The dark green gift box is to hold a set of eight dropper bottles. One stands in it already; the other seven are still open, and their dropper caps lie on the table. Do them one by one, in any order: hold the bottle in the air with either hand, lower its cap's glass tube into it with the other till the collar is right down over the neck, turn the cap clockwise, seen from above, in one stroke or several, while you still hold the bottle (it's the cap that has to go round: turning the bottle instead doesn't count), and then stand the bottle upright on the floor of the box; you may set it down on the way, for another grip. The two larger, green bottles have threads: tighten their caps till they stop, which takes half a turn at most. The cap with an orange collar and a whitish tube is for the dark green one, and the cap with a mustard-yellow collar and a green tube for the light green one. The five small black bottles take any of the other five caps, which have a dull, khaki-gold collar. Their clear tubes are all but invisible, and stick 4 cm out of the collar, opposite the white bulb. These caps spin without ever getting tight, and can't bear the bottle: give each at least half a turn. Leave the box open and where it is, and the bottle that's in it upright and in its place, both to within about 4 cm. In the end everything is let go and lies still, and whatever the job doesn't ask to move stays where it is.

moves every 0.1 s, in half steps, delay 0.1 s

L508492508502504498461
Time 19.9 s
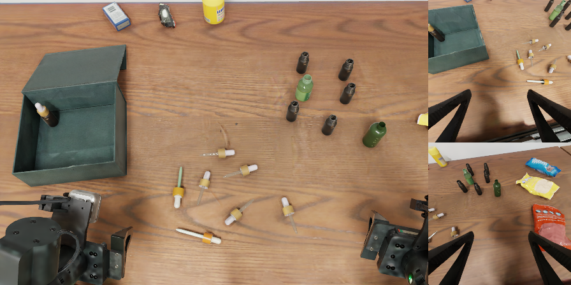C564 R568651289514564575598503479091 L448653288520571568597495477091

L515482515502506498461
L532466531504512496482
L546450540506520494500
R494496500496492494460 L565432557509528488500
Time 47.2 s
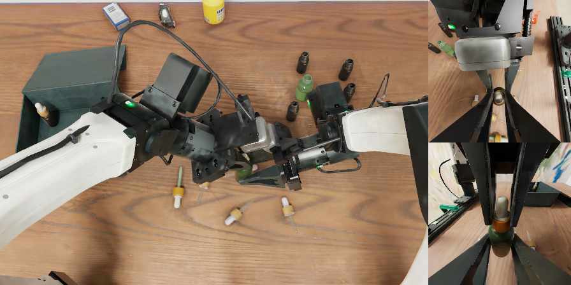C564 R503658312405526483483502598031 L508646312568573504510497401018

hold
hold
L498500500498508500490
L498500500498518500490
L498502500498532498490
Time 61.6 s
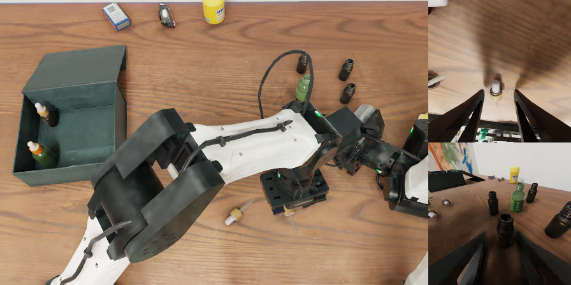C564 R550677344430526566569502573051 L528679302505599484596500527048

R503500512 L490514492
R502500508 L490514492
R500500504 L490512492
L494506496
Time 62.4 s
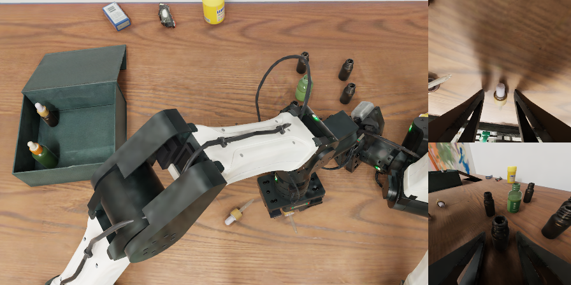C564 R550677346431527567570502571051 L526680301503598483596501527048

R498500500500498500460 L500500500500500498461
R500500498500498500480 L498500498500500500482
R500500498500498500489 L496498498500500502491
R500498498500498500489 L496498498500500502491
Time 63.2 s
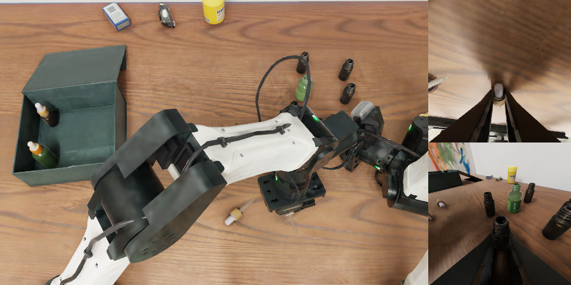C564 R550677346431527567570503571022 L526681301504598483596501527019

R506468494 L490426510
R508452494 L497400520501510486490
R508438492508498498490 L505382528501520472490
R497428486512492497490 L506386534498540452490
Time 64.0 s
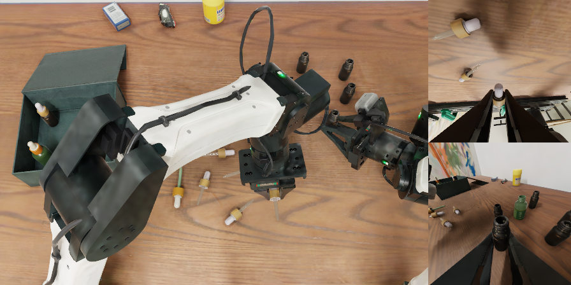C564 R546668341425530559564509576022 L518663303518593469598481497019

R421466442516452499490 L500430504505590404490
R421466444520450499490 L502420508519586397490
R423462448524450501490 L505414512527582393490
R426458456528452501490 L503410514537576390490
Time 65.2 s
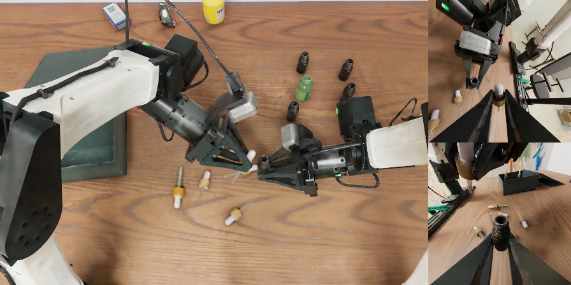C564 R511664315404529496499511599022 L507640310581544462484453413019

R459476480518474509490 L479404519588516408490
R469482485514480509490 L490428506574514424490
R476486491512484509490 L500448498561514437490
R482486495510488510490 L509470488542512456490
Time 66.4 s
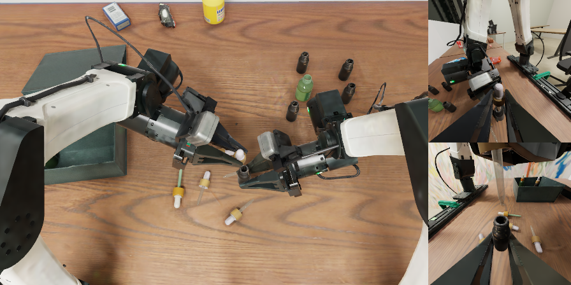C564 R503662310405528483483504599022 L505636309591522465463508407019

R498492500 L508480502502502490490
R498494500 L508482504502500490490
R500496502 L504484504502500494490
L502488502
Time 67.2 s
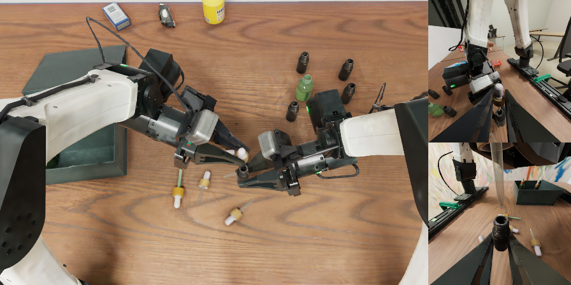C564 R503661310405526482482502598022 L506634309592517465463509408019

L500496502
hold
hold
hold
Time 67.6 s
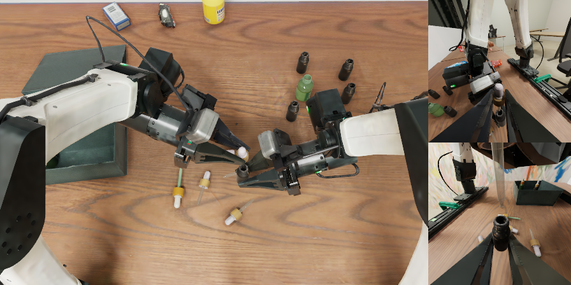C564 R503661310405526482482502598022 L506634309592517465463509408019

R498500500 L500506502500500500490
R496500500 L500516502498500500490
L500516502
L500514502
R498500496 L500514502
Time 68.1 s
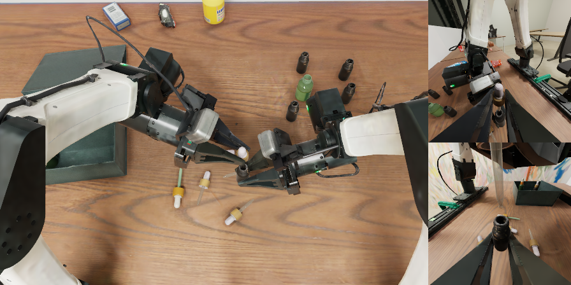C564 R503661311405526483482501598022 L506634309592517465463509408019

R498500496 L500516502
R498500496 L500516502
L500514502
L500514500
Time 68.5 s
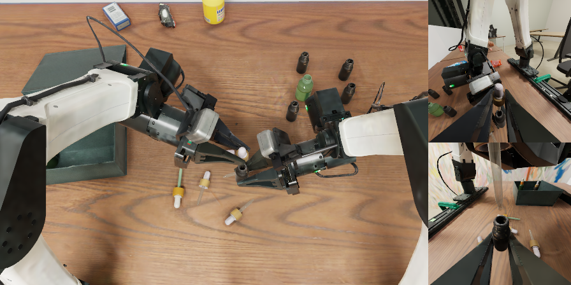C564 R503661311405526482482502598022 L506635309592517465463508408019

L500510500
L500506498
L498504498
L498504498
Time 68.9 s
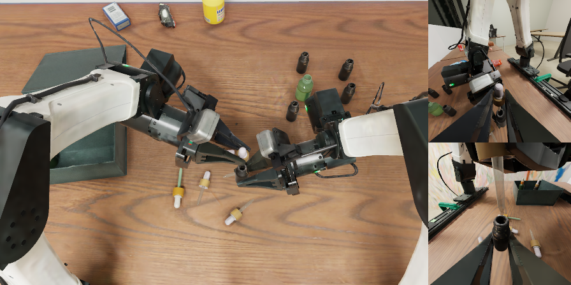C564 R503661311405526482483503598022 L507636309592517465463508408019

L498504498
hold
hold
hold
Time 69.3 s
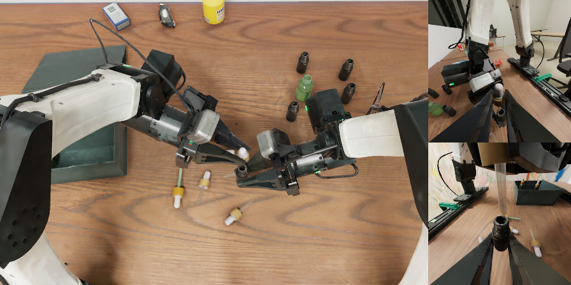C564 R503661310405526482483503598022 L507636309592517464463509408019

R500502504
R500500506
R500500506
R500500506
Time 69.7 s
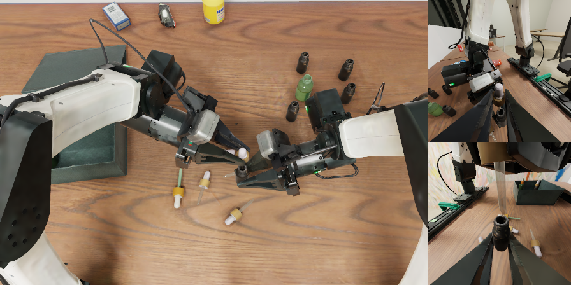C564 R503661310405526482483503598022 L507636309592517464463509408019

R500500508
R500500508
R500500508
R500500508
R500502506
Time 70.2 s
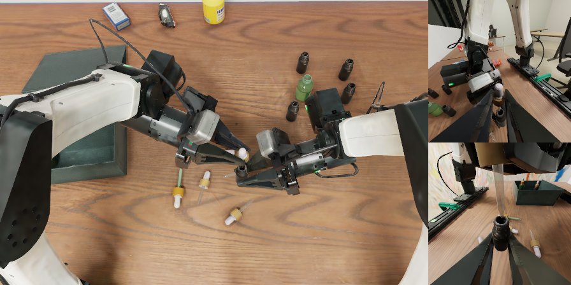C564 R503661311405526482482502598022 L507636309592517464463509408019

R500504502
R502504502
R502504500
R502504500
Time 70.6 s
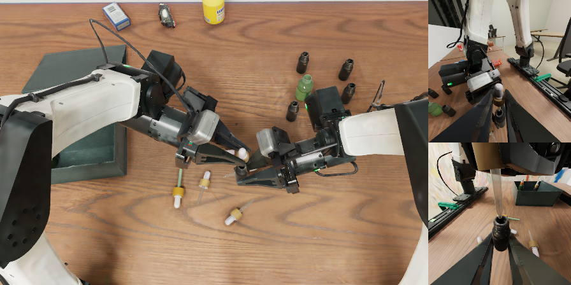C564 R502661311405526482482501598022 L507636309592517464463508408019

R500504500
hold
hold
hold
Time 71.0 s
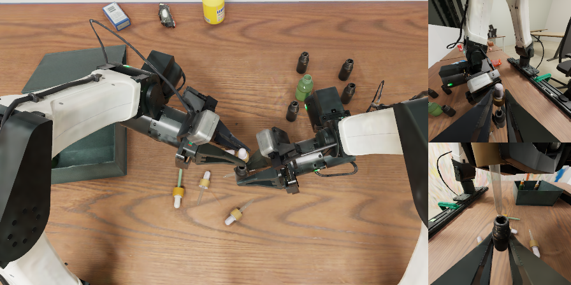C564 R502661311405526482482502598022 L506636309592517464463508408019

hold
L500506500498500502490
L502512502496500502490
L502514502
L500514502494500502490
L500514504494500502490
L502512506
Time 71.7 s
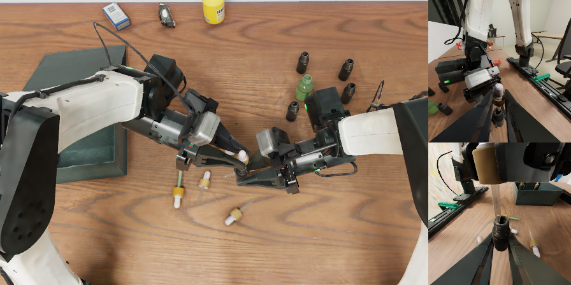C564 R502661311405526482482502598022 L506638309592517464463505407019

L502512506498500502490
L502516506496500504490
L502516506496500506490
L502520506498500506490
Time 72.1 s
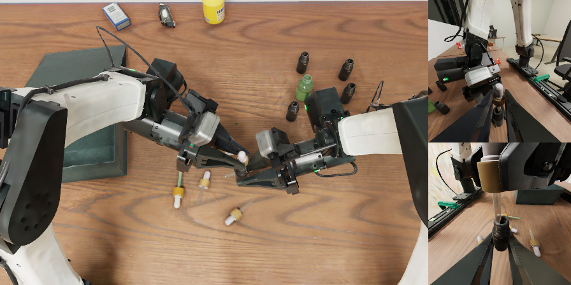C564 R503662311405527482482502598022 L506640310592515464463502407019

R500496500 L502522504
R500496498 L502522504498500506490
R500496498 L502522502500500506490
L502522502
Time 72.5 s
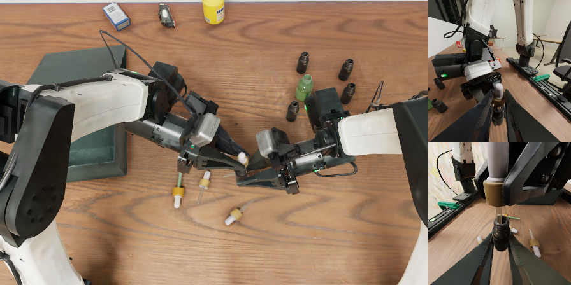C564 R502661311405526482482502598022 L506642310592515464463500407019

L502522500
L502524500
L502524500
L502522500500502506490
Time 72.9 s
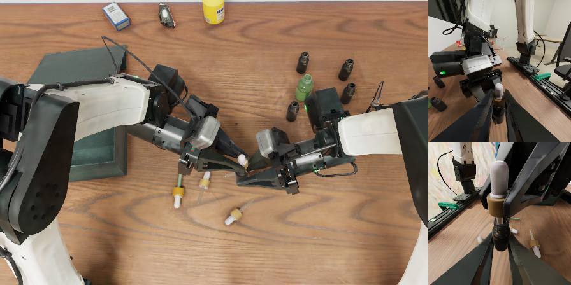C564 R502661311405526482482502598022 L506645310592515464463500407019

L502522500
L502524502
L502520502504502504490
L502522502504502504490
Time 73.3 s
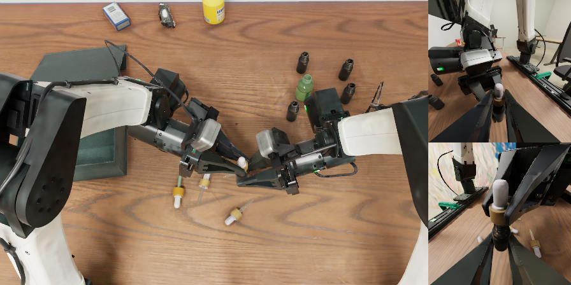C564 R502661311405526482482502598022 L506647310592514464463499407019

L502526502504502506490
L502524502504502506490
L500518500506502506490
L502514500506502504490
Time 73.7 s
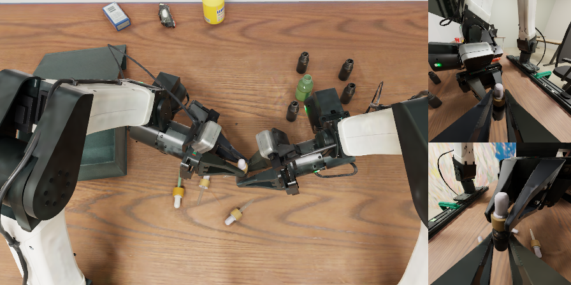C564 R502661311405526482482503598022 L506649310592514463463497407019

L502510500506502504490
L502510500506502504490
L502510500506502504490
L502508500506500504490
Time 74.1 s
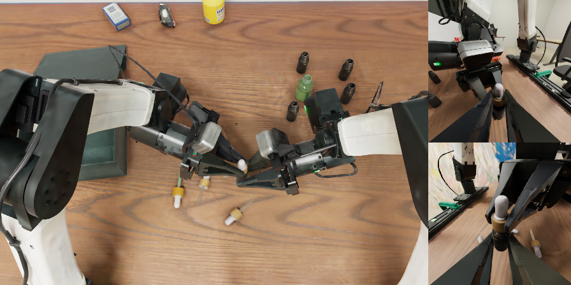C564 R502661311405526482482503598022 L506650310592515463463498407019

L502506500
hold
hold
R498496500
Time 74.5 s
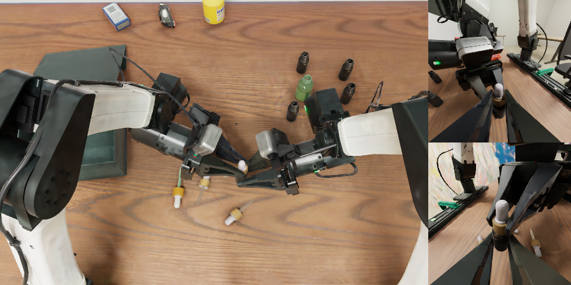C564 R503662311405527482482503598022 L507651310592516464463500407019

hold
hold
hold
hold
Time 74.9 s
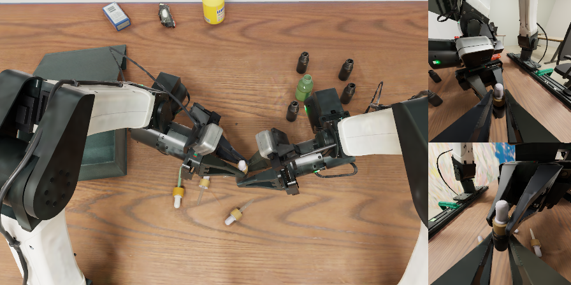C564 R503662311405527482482503598022 L507651310592517464463499407019

hold
hold
hold
hold
L500492506502500498524
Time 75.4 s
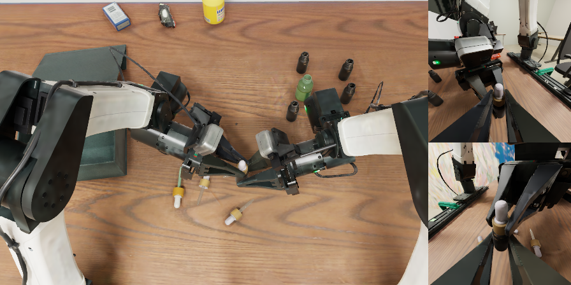C564 R502662311405526482482503598022 L507651310592517464463500407019

L501484514504500498524
L497484518504498498516
L495482524508498496500
R502504500 L479476531508498496512
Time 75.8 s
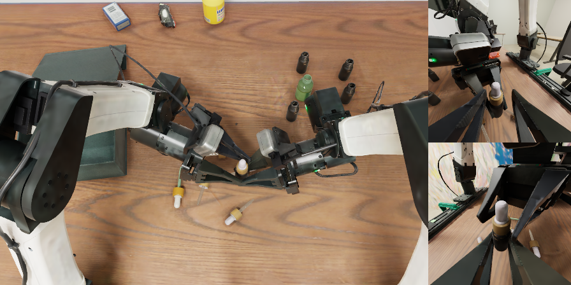C564 R502661311405525482482502598022 L506651309591519463463496407041

R502506500 L466468538510498494512
R502508500 L456472540520492491506
R502508500 L448480535528486491500
R502506500 L463484520520478497500
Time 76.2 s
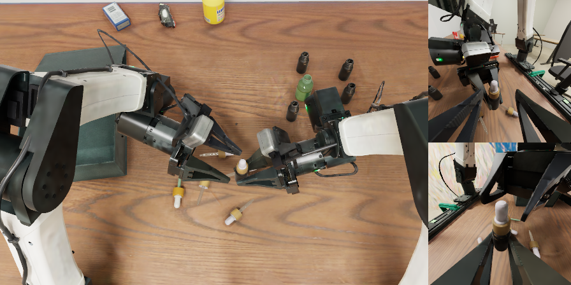C564 R502660311405525482482502598022 L501647311591520463464494407053

R500506502 L480480507514470501500
R500506502 L494474496496466506500
R500506502 L497476484469462512500
R500506502 L499486480457454514500
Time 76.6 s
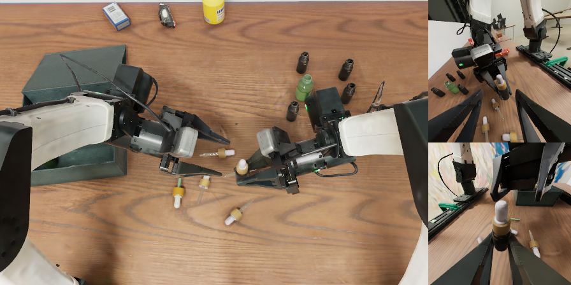C564 R502661311405525482482502598022 L498645312596525484479520404053

R500504502 L497494482457446516500
L495494484455432518500
L496498490457422520500
L496502496461412522500
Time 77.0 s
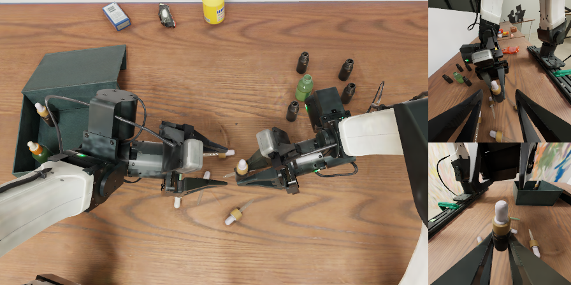C564 R503661311405526483482502598022 L499642307595530504500513401053

L494506508465406524500
L497490524473402519500
L496476538481402515500
L492482544481400517500
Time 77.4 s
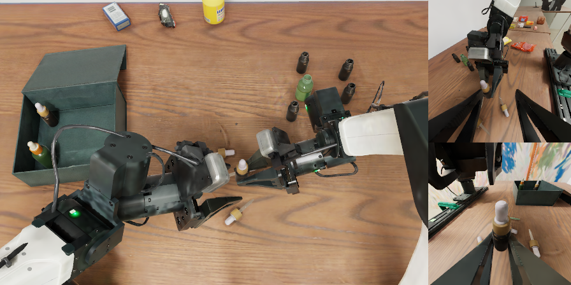C564 R503661311405526483482502598022 L502642300582546535539501408053

L492482548483398519500
L503474558487392515500
L509476564487388513500
L504494580490396506494
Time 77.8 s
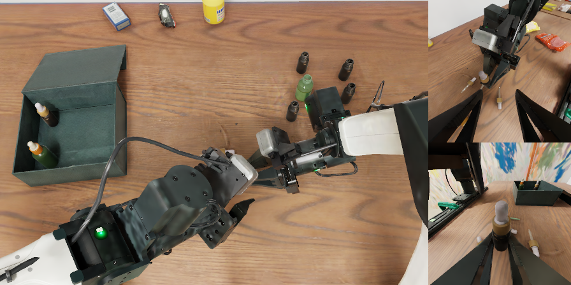C564 R502661311405526483482502598022 L505645301551565556573502431053

L502510590496408500494
L498522574500436496488
L501528552502460494491
L504506536506478492500
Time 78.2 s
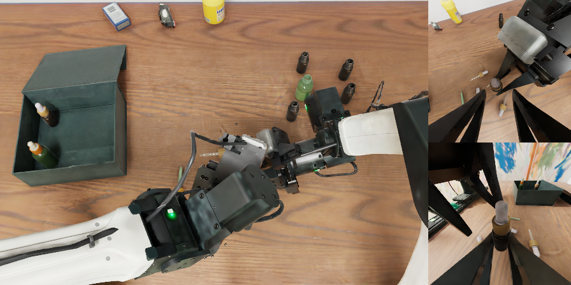C564 R502661311405526482482502598022 L506651310528568568591502460039

L501500526504486496500
L497498520502490500500
L497500518502492500500
L497500518502494500500
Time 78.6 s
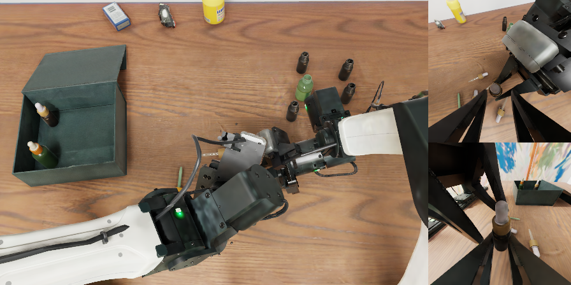C564 R502661311405526482482502598022 L506651311528567569593500463039

L497500518502494502500
L499500514
L502496510
L504490508
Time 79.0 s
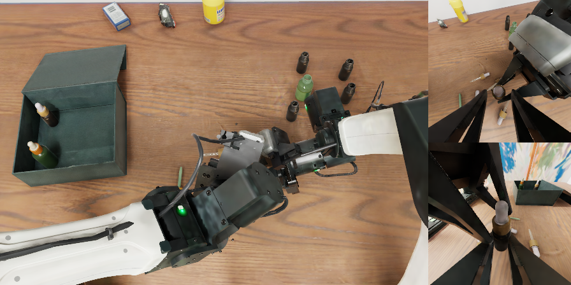C564 R502661311405526482482502598022 L505652312525567570594502465039

L506488506
L504492504
L502496500
hold
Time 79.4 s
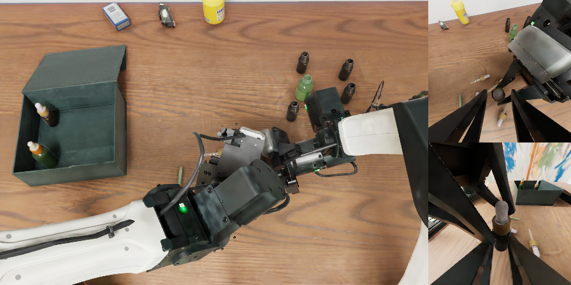C564 R502661311405526482482502598022 L506651313525566571594502465039

hold
L502498500500500500470
L500498500500500500470
L500500498500500500487
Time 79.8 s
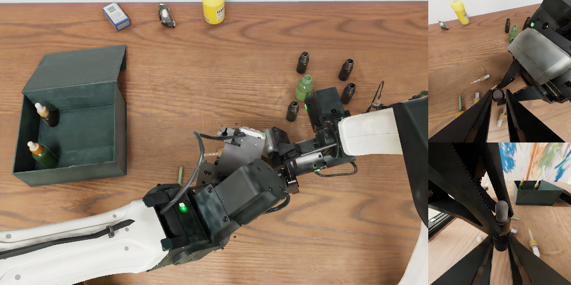C564 R503661311405526483482502598022 L505650313525566571594502466019

L502502498500502500491
L502502498500502500491
L500502498498502500491
L498508496500512498490
L496514492500522496490
L493516488500544498490
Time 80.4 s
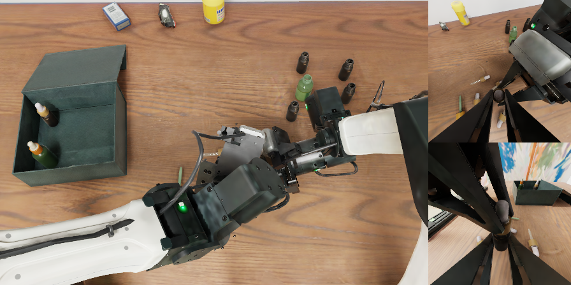C564 R503661312405526483483502599022 L506650314528564571593500463019

R498498494 L493514486498560502490
R498498494 L495514484498574508490
R498500494 L495514484500580510490
R500500494 L499512488502582510490
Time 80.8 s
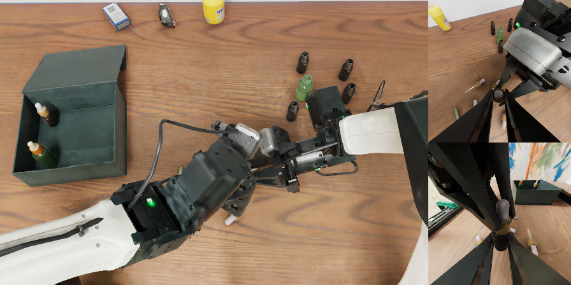C564 R503661312405526483483502599022 L506650314549565558578496438019

R500500494 L504510492504584510490
R498498494 L502508492506584508490
R498498496 L502506492508584506490
R500498494 L502506492508584504490
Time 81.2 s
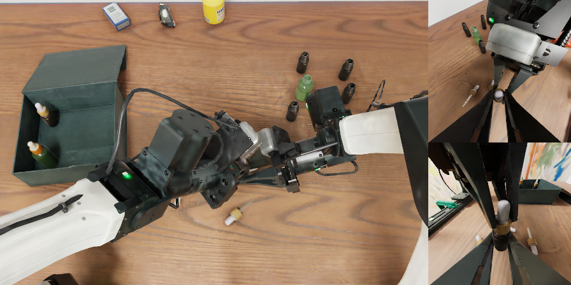C564 R503662312405527483483501599022 L506651313567566533548496412019

R500496494 L502504492510582502490
R500496496 L500504494510582500490
R500496496 L500504494512582495490
R500496496 L500504496514582493490
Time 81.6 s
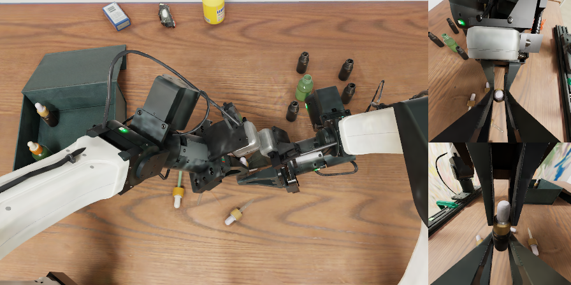C564 R503662312405527483483502598022 L507651312574567503510493401019

L498506496514582493490
L498506498514580491490
L498508504516580489490
L500510502517580489490
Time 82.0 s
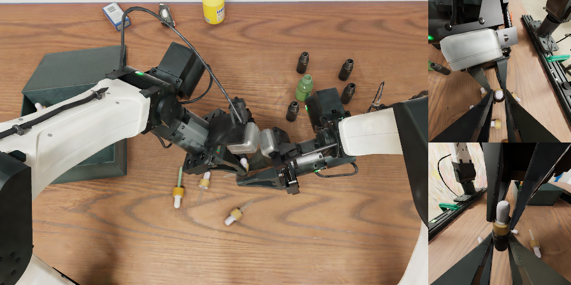C564 R503661311405525482482503598022 L506650311569566472471491405019

R502504504 L500510500519580489490
R502504504 L502508498519570487490
R502504504 L504508498517560487490
R502506504 L502504502517538489524
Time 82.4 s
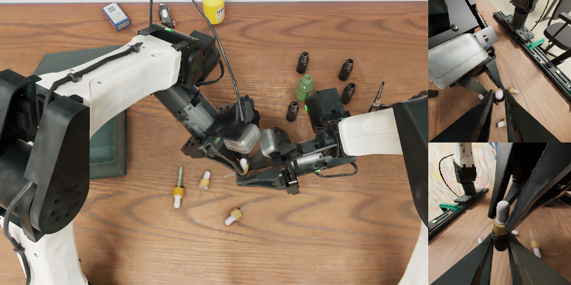C564 R502661311405524482482502598022 L506650310558565451440493420019

R502504504 L500502504514522491524
R502504504 L494498508508510494515
R500504504 L490496510502504494500
R500502504 L487484513500502494512
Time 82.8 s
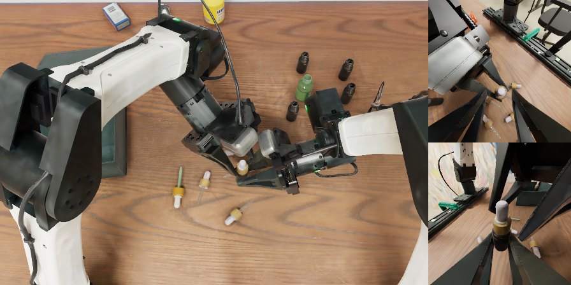C564 R503661311405525482482502598022 L505650312554568450433499426041

L483472515498500494512
L477460515498494494506
L473454513498490492500
L476464503498468492500
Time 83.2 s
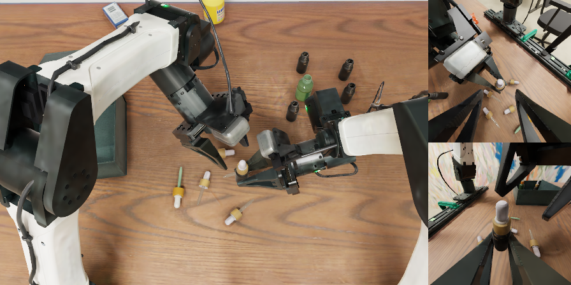C564 R503661311405526482482502598022 L501645314555567450435497424052

L486466497502448490500
L495468472496432492500
L502470454484422495500
L503478448474412493500
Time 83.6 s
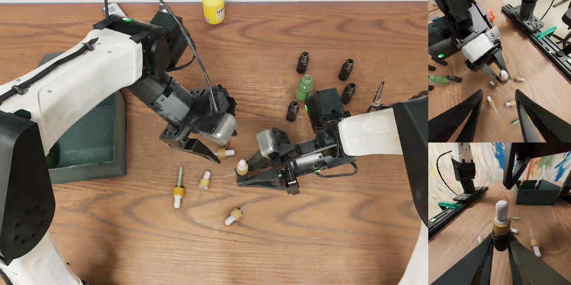C564 R503661311405526482482503598022 L499643316568570478459512410052

L499486448468404492500
L501494446464396492500
L498504450462390494500
L496514458462386494500
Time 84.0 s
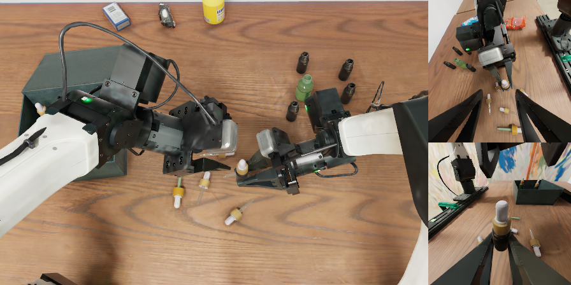C564 R503661311405526482482503598022 L501638311577563513505514401052

L491520470466382496500
L493520488472382495500
L494512506480382495500
L497520524486380495500
